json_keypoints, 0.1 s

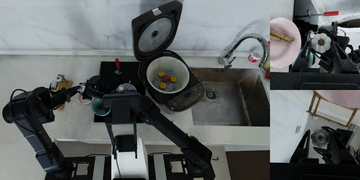R 368 259 343, 39 83 -39, -90 27 -34, 38. L 362 270 348, 61 -74 -27, 4 -31 95, 38. Camera 20 -43 1116, 39 0 -92, -3 -100 -1
{"right": {"points": [320.3, 159.2, 389.8, 393.9, 251.0, 352.4, 341.3, 266.6, 332.6]}, "left": {"points": [288.4, 359.0, 380.1, 362.9, 260.6, 375.5, 360.7, 278.8, 320.2]}}

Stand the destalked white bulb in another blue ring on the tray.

{"right": {"points": [320.2, 159.6, 389.8, 377.3, 256.1, 345.9, 359.3, 261.6, 339.1]}, "left": {"points": [288.7, 357.4, 379.7, 360.9, 263.7, 357.3, 360.1, 269.8, 338.2]}}
